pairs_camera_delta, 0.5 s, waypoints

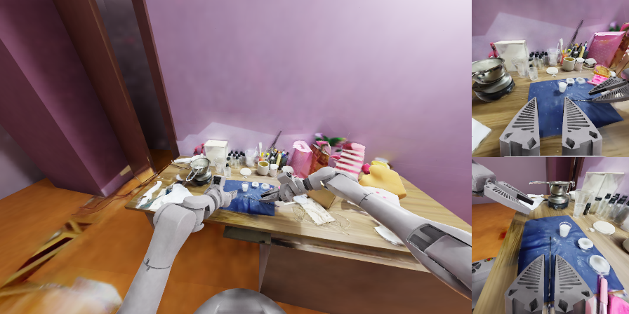R 151 229 761, -72 42 55, 35 -47 81, 26. L -36 178 715, 25 6 96, 95 15 -26, 67. Base. Camera 615, 0 -87 -50

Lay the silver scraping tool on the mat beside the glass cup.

R: position x=-1 y=+6 z=+8 rotation rx=+0.1 ry=+0.6 rz=+0.9 grip=+1 | L: grip=+1 | base forward=+0 left=+0 turn_left=+0.0
